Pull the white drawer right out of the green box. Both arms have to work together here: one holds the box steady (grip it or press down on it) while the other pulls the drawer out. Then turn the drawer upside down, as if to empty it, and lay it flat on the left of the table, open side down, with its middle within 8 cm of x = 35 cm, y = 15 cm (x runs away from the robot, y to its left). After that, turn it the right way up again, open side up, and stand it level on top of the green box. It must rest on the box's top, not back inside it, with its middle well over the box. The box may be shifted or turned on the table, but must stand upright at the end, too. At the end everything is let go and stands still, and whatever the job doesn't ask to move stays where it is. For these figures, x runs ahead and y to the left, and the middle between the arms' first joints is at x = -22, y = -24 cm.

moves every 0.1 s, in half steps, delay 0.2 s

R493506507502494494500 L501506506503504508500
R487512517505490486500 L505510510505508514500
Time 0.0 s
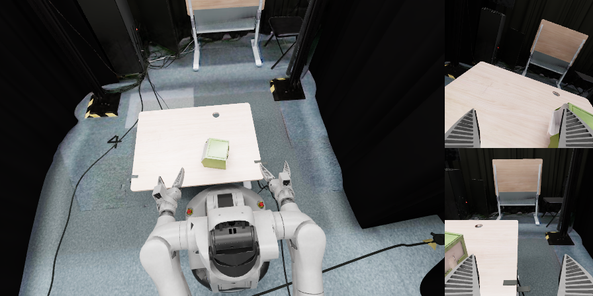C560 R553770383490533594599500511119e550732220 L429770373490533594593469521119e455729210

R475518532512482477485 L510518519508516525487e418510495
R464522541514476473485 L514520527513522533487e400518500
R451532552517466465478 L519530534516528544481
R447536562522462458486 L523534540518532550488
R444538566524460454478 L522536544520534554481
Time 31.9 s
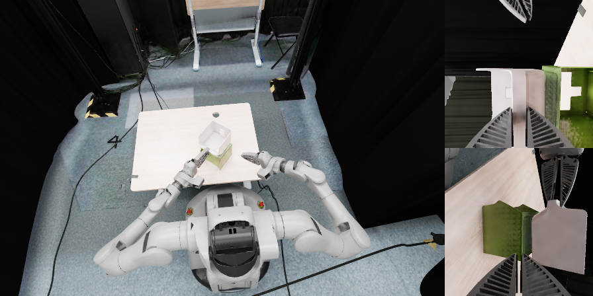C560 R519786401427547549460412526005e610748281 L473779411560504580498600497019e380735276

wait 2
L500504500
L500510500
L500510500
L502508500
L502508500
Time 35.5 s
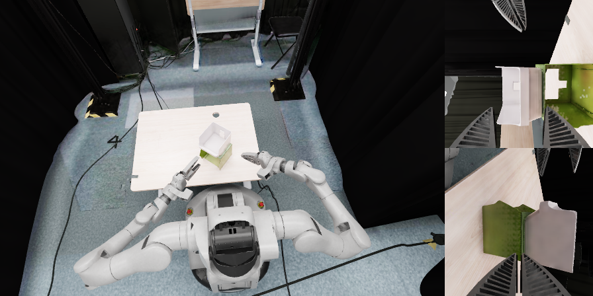C560 R519786401427547549460412526005e610748281 L460780393560503580498600497071e375719267

hold
L502504498
hold
hold
hold
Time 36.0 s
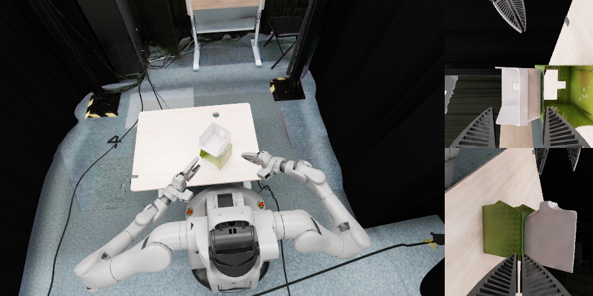C560 R519786401427547549460412526005e610748281 L460781393560504580498600497072e375719266

hold
hold
hold
hold
hold
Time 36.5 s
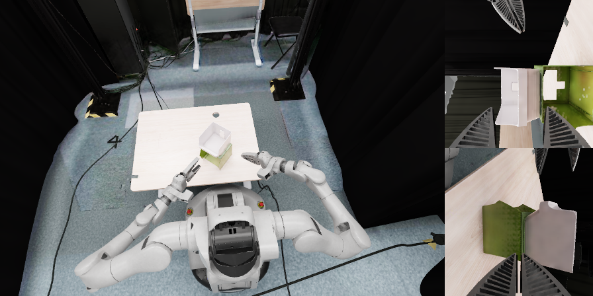C560 R519786401427547549460412526005e610748281 L460781393560504580498600497072e375720266

hold
hold
hold
hold
hold
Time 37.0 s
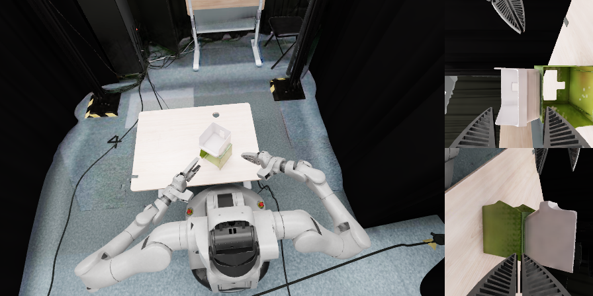C560 R519786401427547549460412526005e610748281 L460781393560504580498600497072e376720266

hold
hold
hold
hold
hold
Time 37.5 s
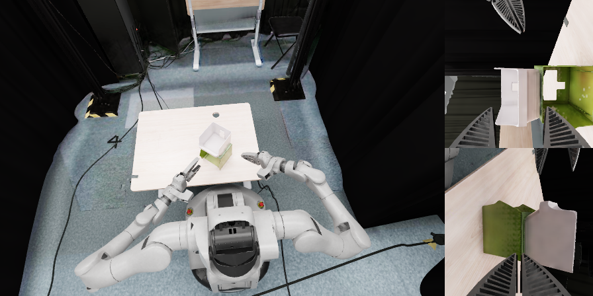C560 R519786401427547549460412526005e610748281 L460781393560504580498600497072e376720266

done
